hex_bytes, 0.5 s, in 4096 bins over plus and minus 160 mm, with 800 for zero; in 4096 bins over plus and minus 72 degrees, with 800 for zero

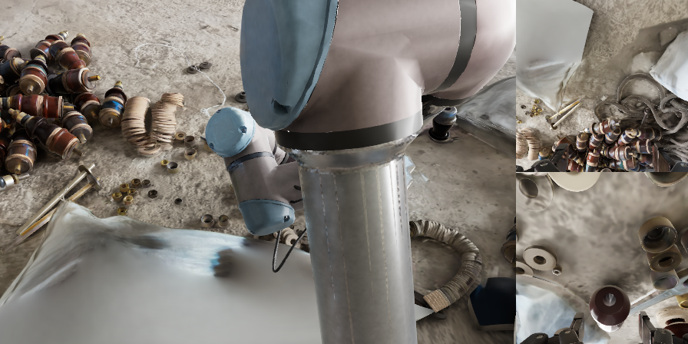R 97 664 738, 46 71 53, -76 0 65, 59. L -489 301 354, -13 88 46, -95 2 -31, 88. Camera 714, 0 68 74, 100 0 0

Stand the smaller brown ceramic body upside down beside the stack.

85E7FE8637F98067FC5C6800800800800800800000
